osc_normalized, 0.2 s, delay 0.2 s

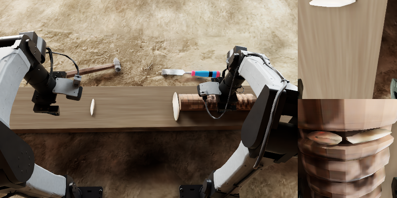R 342 -311 385, 1 -2 -100, 100 1 1, 95. L 298 282 468, 1 -2 -100, -100 -1 -1, 96. Camera 2 1 1015, 48 -4 -88, -2 -100 4

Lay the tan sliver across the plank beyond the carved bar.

[0.007, -0.186, 0.157, 0.021, -0.017, -0.292, -0.96, 0.000, 0.000, 0.000, 0.000, 0.000, 0.000, -0.95]
